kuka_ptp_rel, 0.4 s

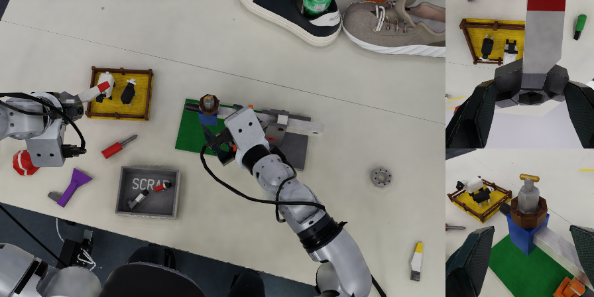R joints -56 -43 43 -6 68 33 -4, 369 24 145, 60 72 -35, 77 -64 -1, 65. L joints -134 92 -125 12 29 -62 -43, 296 292 184, 39 12 -91, -28 96 1, 56. Camera 79 -60 947, 28 8 -96, 27 -96 0

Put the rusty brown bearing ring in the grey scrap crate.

R: PTP_REL {A1 -0.70, A2 2.87, A3 1.13, A4 3.04, A5 -2.25, A6 -1.75, A7 0.28}
R: GRIP(66.1)
L: PTP_REL {A1 0.04, A2 0.02, A3 0.11, A4 0.08, A5 -0.07, A6 -0.06, A7 -0.08}
L: GRIP(45.1)
